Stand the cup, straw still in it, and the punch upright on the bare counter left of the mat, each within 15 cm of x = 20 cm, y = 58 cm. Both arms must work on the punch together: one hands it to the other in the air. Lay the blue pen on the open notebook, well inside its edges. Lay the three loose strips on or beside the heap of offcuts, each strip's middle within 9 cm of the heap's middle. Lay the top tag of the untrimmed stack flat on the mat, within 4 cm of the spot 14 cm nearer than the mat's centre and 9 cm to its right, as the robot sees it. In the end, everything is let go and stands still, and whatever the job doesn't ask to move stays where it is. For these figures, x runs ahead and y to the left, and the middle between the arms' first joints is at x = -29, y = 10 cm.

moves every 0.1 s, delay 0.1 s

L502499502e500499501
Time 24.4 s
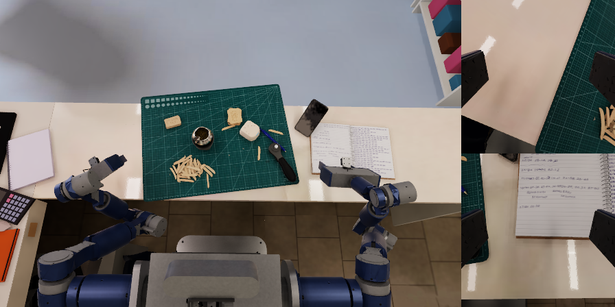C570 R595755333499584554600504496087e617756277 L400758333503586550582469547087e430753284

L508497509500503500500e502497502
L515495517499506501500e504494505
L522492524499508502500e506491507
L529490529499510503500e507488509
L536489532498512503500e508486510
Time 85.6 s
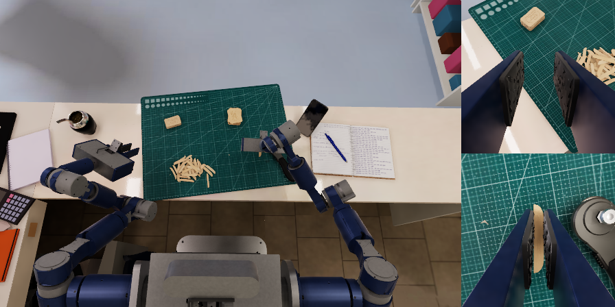C570 R533772357502594534600500495007e579739299 L422741342536576554586495449024e422746294

R439502493498477501494e473490502
R417502486498468501494e463484501
R404499477499463501494e456480499
R403497469500462501494e455477497
R410497464501464501494e457477494
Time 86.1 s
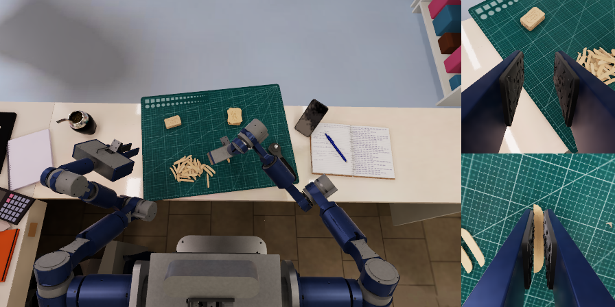C570 R494774350485595527588501547007e563733299 L422741342536576554586495449024e422746294

R422496464502468502494e462479492
R443497471502476501494e472483492
R466497481502486500494e482489494
R487498492501495500494e493496498
R497499499
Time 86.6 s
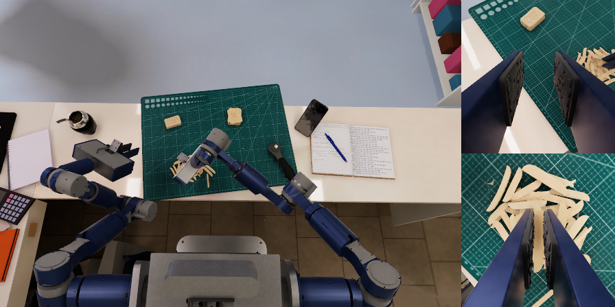C570 R463773336473594520559500581007e547724296 L422741342536576554586495449024e422746294

hold
hold
hold
R500506500
R500512500
R500507500500500500514
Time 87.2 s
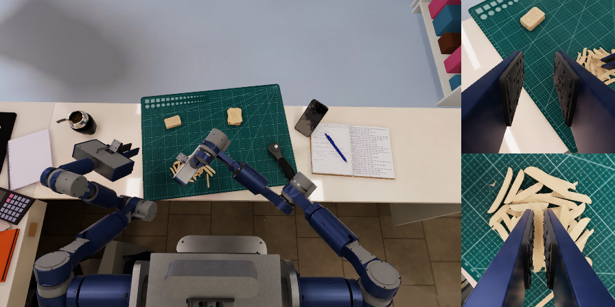C570 R463774336473594520558500581007e547724296 L422741342536576554586495449024e422746294

R500502500500500500509
hold
hold
hold
hold
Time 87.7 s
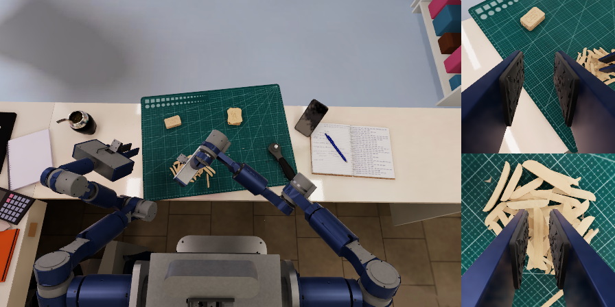C570 R463775336473594520559500581016e547724296 L422741342536576554586495449024e422746294

hold
R500485500
R500470500
R509460513502508501540
R518457525504516503540
R511475516503510502521
R502494503
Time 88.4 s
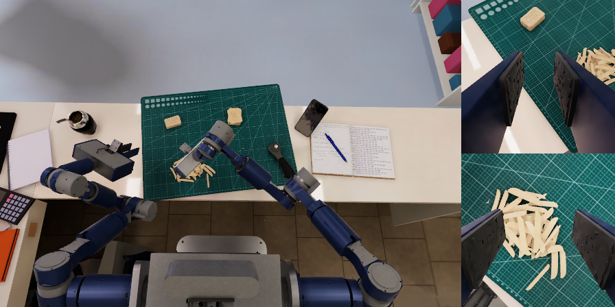C570 R467759342474593527569499573057e548718298 L422741342536576554586495449024e422746294

R500500500
hold
hold
R507503518500505501500e504500502
R528512563502518504500e514502507
R559523607505531505500e525505512
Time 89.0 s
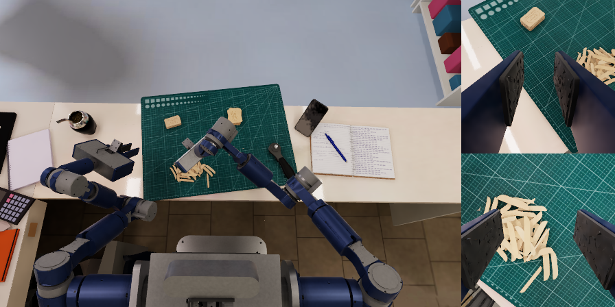C570 R470760349474592530574499567059e549718300 L422741342536576554586495449024e422746294

R587529620507536505500e531505514
R595528603508532502500e531505512
R568519563505521501500e519502507
R528508523502508500500e508501503
R504501503
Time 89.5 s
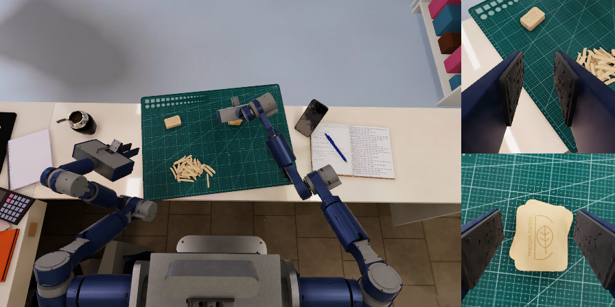C570 R508771396490587549597499522059e562720305 L422741342536576554586495449024e422746294

hold
hold
hold
R500503500e501501500
R499507500500499501500e502504499
R499508499e502505499
